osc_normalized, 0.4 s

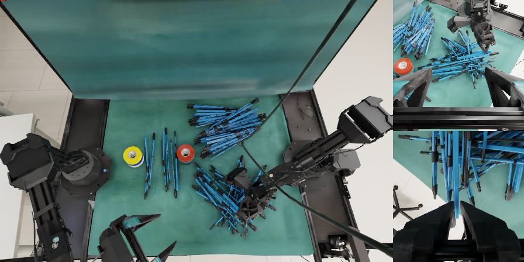R -209 -169 112, -33 14 -93, 58 -75 -32, 4. L -258 96 365, 49 -76 -43, -84 -54 1, 70. Camera -287 19 980, 43 -2 -90, -4 -100 0

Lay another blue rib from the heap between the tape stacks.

[-0.006, -0.004, 0.118, 0.127, -0.135, 0.006, 1.00, 0.000, 0.000, 0.000, 0.000, 0.000, 0.000, -1.00]
